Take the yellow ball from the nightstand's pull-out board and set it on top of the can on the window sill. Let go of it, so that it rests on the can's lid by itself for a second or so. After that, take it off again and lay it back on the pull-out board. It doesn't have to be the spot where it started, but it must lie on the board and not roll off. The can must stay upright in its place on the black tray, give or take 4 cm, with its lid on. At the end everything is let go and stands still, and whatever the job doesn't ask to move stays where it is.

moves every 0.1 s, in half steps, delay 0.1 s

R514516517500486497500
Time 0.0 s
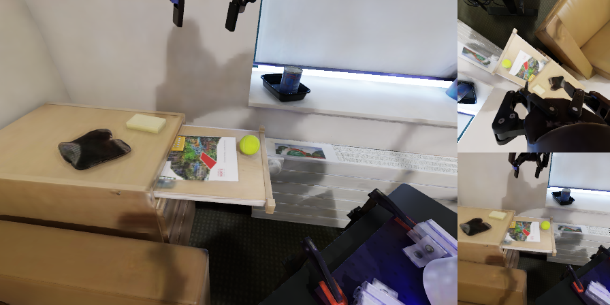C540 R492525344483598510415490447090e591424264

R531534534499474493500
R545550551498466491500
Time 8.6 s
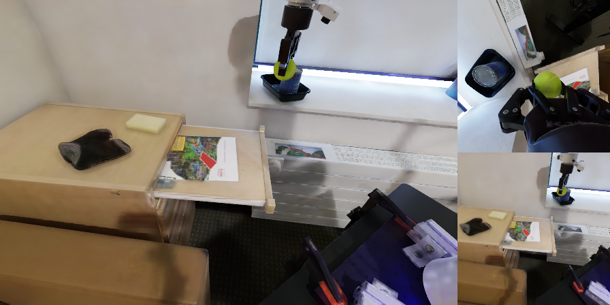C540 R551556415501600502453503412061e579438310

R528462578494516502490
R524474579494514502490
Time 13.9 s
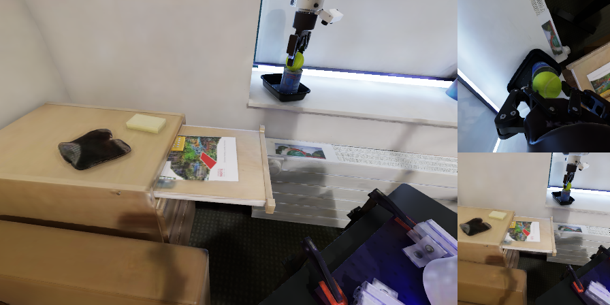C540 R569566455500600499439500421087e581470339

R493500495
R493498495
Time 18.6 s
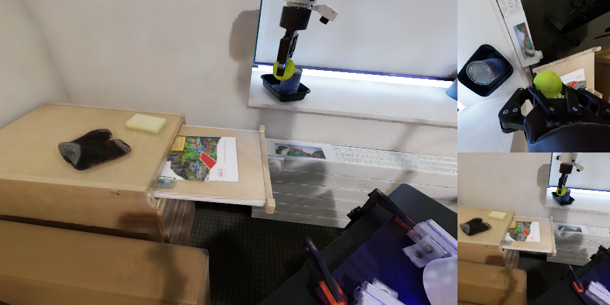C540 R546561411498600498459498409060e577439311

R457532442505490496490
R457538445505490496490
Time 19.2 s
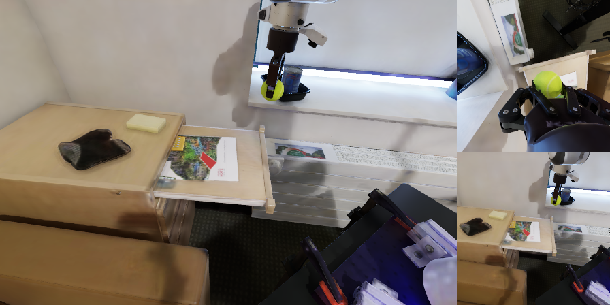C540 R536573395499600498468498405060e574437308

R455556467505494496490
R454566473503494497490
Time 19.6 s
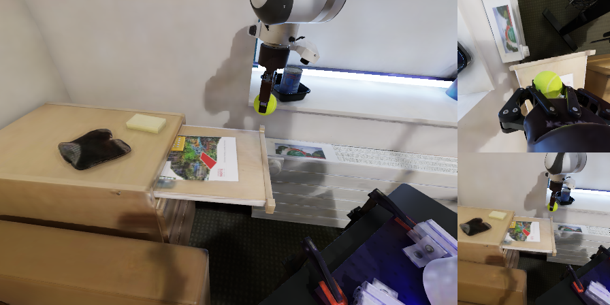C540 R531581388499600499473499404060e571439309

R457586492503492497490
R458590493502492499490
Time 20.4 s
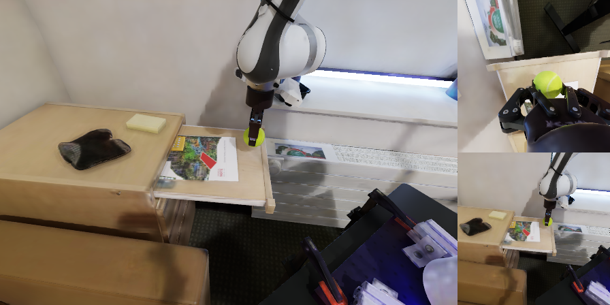C540 R527604381501600499479499402060e563449318

R469568526
R471560524
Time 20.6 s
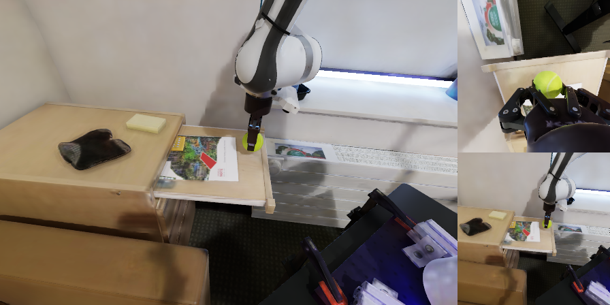C540 R526610381501600499479499402060e562453321

R472542523
R472526523
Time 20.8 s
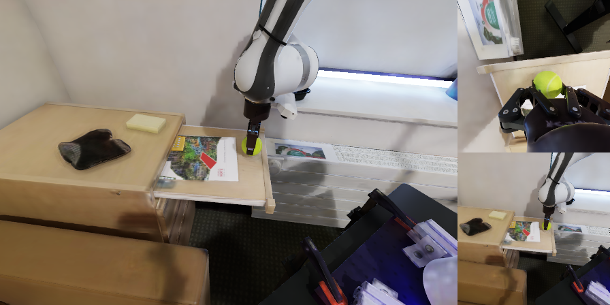C540 R526613381501600499479499402060e561455323

R474514522501502502530
R474508519501502502530
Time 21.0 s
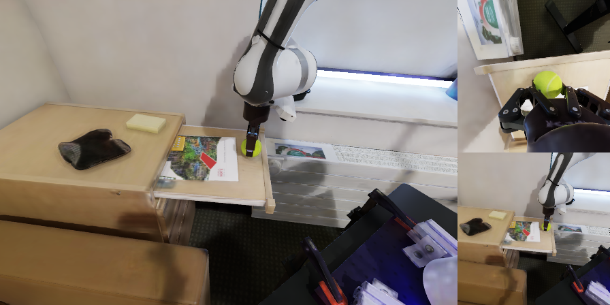C540 R526613382501600499479499402060e560456323

R477506514501502502530
R479506512501502502522
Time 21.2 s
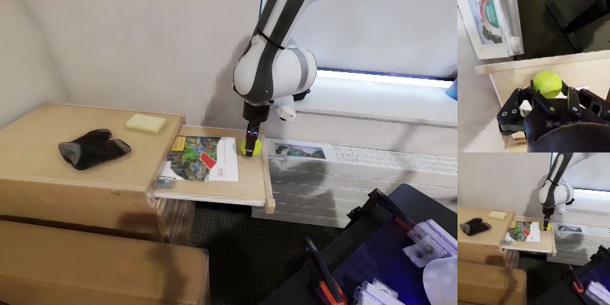C540 R526613382501600499479499402078e560456323

R481468508501502502512
R482430507
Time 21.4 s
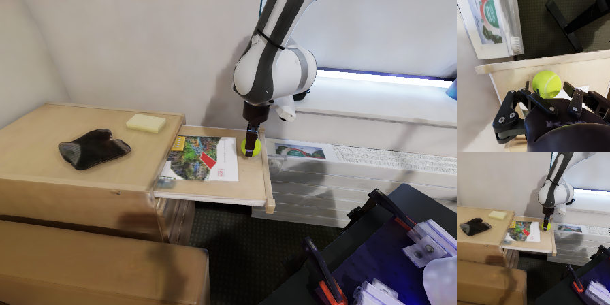C540 R526613382501600499479500402090e561456323

R486388502
R491358495
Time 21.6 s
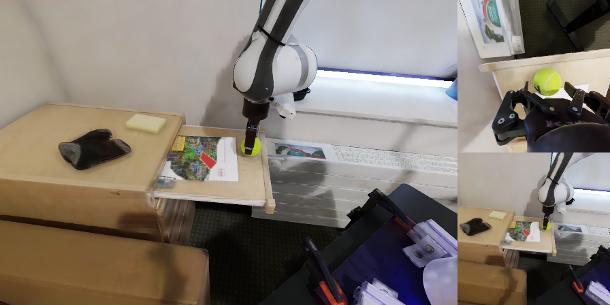C540 R525610383500600501479501402090e561454322

R494384490
R498422488
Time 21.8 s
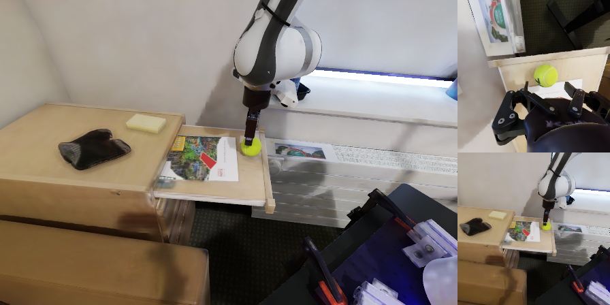C540 R524598383499600501480501402090e564448316

R500464487
R499490490
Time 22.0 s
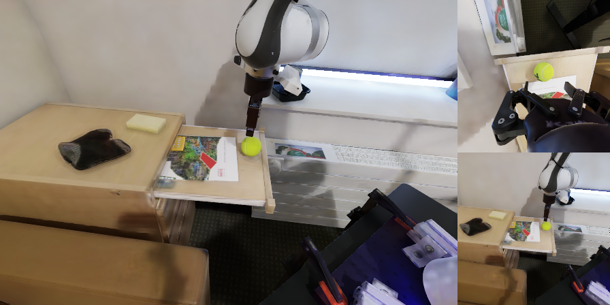C540 R524594383499600502480501402090e566444314

R496500495
R493500501
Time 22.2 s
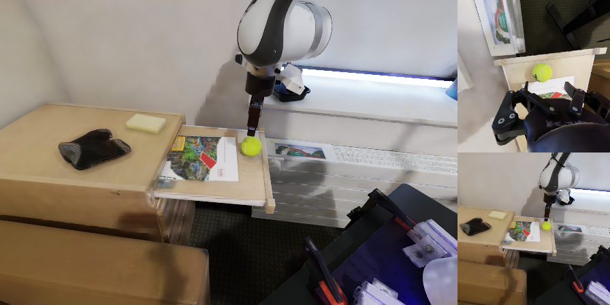C540 R525594381499600501480501402090e566444313

R491498505
R491496505
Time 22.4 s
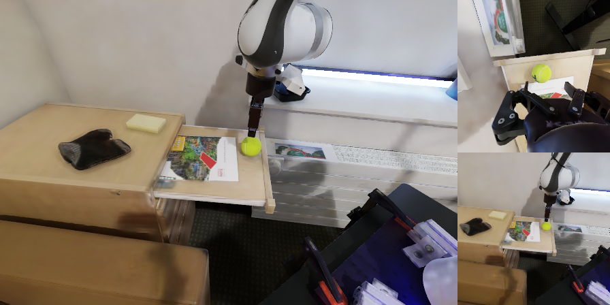C540 R525594381499600501480501402090e566444313

R490496506
R490496506
R490496506
R490496506
R490496506
R491496505
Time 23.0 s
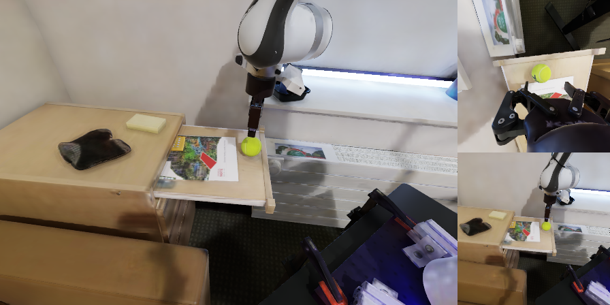C540 R525594381500600500479500402090e567444313

R494498508
R495498507
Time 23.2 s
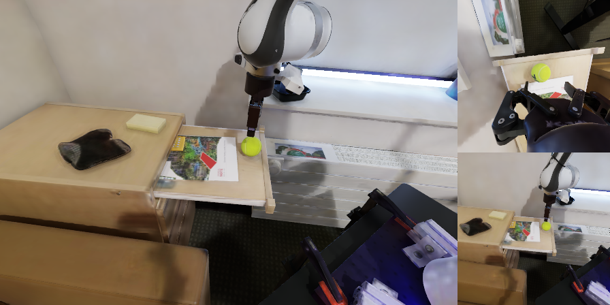C540 R525594381500600500479500402090e567444313

R497500505
R495502504
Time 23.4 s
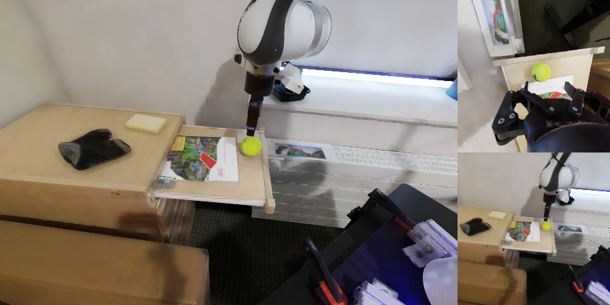C540 R524594381500600500478500402090e567444314

R495502504
R495502504
R497502505
R497502505
R497502505
R497502503
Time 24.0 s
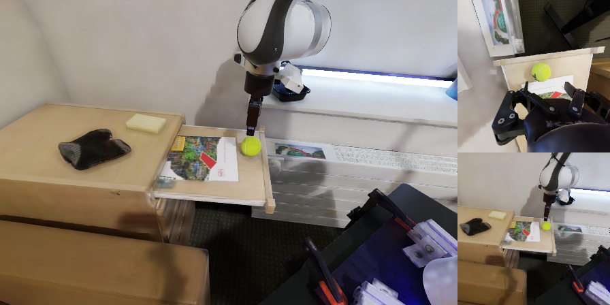C540 R524593382500600500478500402090e567444314

R497504503
R497504503
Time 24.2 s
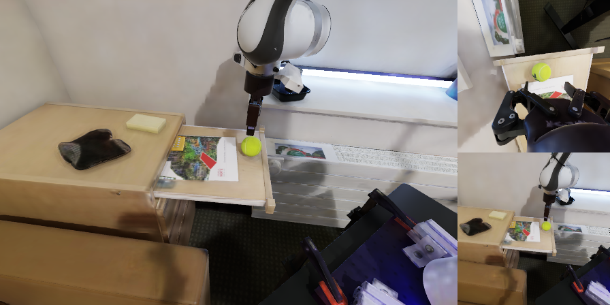C540 R524593382500600500478500402090e567444314

R498504504
R498504504
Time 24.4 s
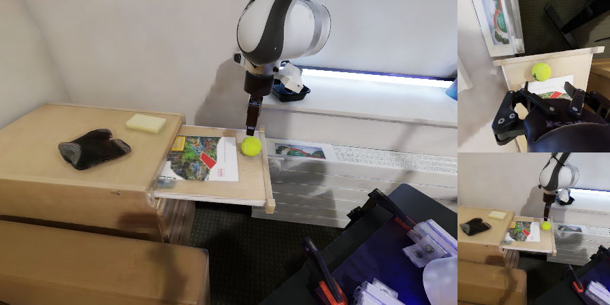C540 R524593382500600500478500402090e567444314

R498504504
R497504503
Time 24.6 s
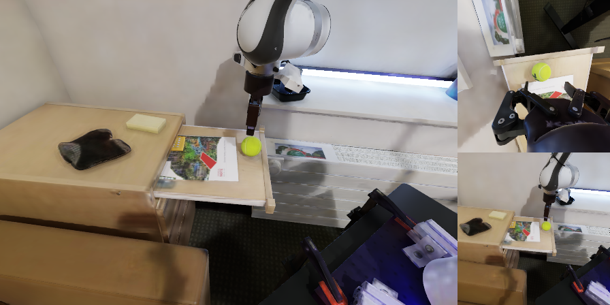C540 R524593382500600500478500402090e567444314

R497504503
R497504503
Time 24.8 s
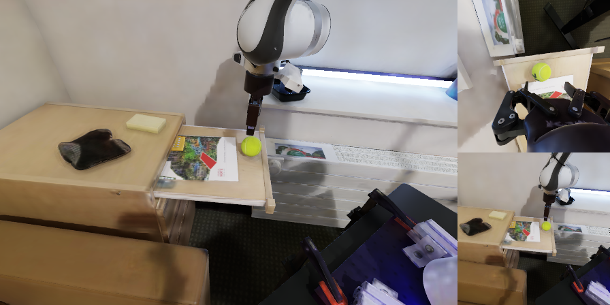C540 R524593382500600500478500402090e567444314

R498504501
R498504501
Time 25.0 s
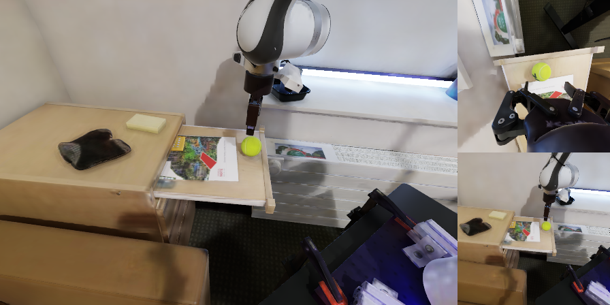C540 R524593382500600500478500402090e567444314

R498504501
R498504501
R498504501
done
